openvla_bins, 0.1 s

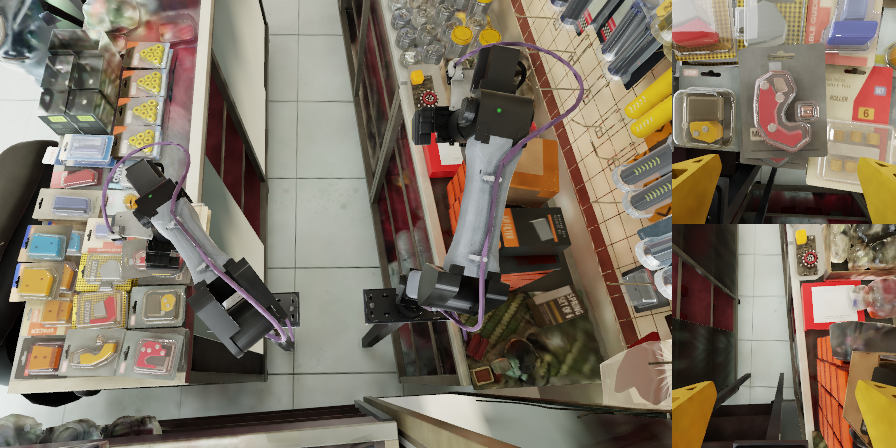R 212 -179 787, -5 -16 99, 100 -3 4, 93. L -374 41 895, -46 39 80, -10 -92 38, 93. Camera 994, 3 -35 -94

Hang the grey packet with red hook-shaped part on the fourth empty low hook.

128 128 128 128 128 128 255 128 128 128 128 129 129 255
